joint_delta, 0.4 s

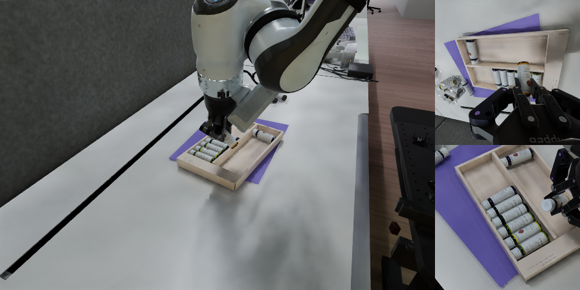R joints 35 35 -18 -115 -22 144 57, 587 113 105, 10 -38 -92, 32 89 -33, 23. Camera 371 687 478, 31 -77 -55, -93 -37 0

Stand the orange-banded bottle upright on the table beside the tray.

R789543290405266675912477
